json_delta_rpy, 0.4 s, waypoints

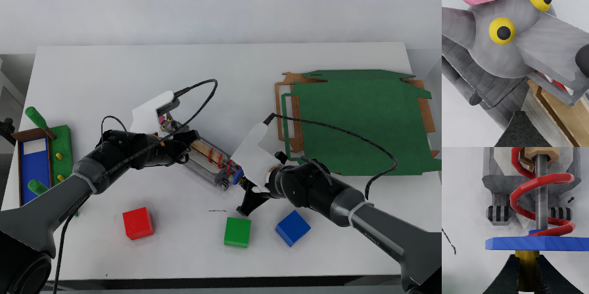R 279 -47 68, 30 39 -87, 82 -58 2, 13. L 348 96 75, 34 -29 -89, 29 -87 39, 0. Camera 4 -3 850, 42 1 -91, 0 -100 -1

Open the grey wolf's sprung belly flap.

{"right": {"position": {"x": 1.1, "y": -12.3, "z": 22.6}, "rotation": {"roll": 0.3, "pitch": 2.6, "yaw": -2.2}, "grip": 0.00}, "left": {"position": {"x": -17.6, "y": 7.4, "z": -26.0}, "rotation": {"roll": 2.8, "pitch": 5.6, "yaw": -0.5}}}
